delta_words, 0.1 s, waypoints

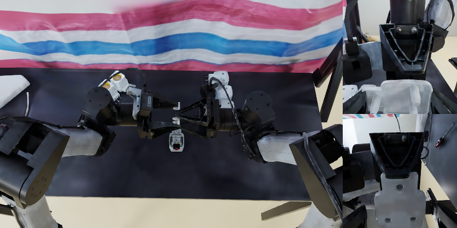R 9 712 292, -100 1 2, 1 100 -2, 65. L -7 709 303, 100 -1 -2, -3 -3 -100, 59. Camera 877, -2 92 40, 100 2 0

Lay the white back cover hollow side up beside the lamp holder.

R right 16 up 1 tipaway 0 open 2 L up 2 near 1 tipright 1 close 6
